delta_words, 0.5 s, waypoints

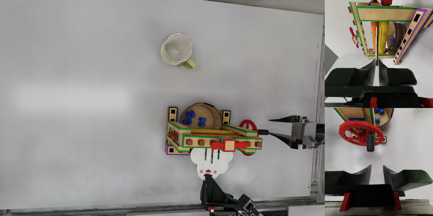R 462 605 -101, -76 65 4, 6 0 100, 38. L 239 572 -242, 10 8 99, 1 100 -9, 6. Camera 702, 16 98 -6, 99 -16 0

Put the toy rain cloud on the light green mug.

R right 0 open 1 L left 22 up 104 near 14 tipnear 6 cw 6 tipleft 3 close 6
